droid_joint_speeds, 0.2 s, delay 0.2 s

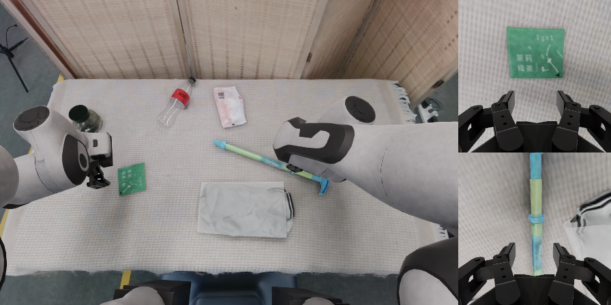R joints 5 7 2 -147 27 157 48, 464 -180 93, 7 20 -98, -94 35 0, 50. L joints 9 2 14 -153 -1 154 52, 384 414 89, -1 0 -100, -96 -28 1, 55. Camera 132 1 854, 41 3 -91, 5 -100 -1

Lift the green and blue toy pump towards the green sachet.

[-0.02, 0.41, 0.14, 0.08, 0.30, 0.31, -0.27, 0.41, 0.08, 0.43, -0.05, 0.03, -0.33, 0.39, 0.33, 0.35]
